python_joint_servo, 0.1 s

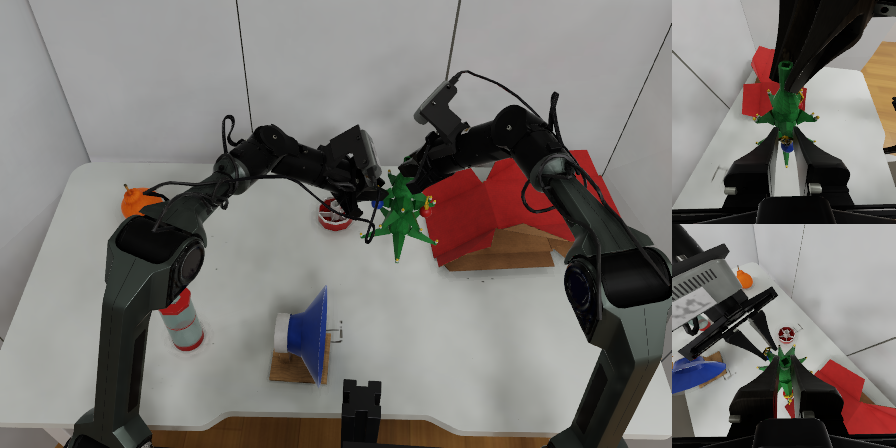R joints 12 104 -93 36 52 -57, 447 -99 268, 39 58 -71, 83 -56 0, 13. L joints -22 125 -103 -58 51 84, 440 -50 216, 17 -80 -57, -98 -20 -1, 18. Camera -235 9 980, 62 1 -79, 2 -100 0
right.servo_j([0.216, 1.818, -1.615, 0.620, 0.906, -1.002])
right.gripper.move(0.013)
left.servo_j([-0.384, 2.181, -1.790, -1.012, 0.890, 1.468])
left.gripper.move(0.018)

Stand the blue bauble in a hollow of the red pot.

right.gripper.move(0.000)
left.servo_j([-0.365, 2.163, -1.752, -1.023, 0.905, 1.494])
left.gripper.move(0.014)
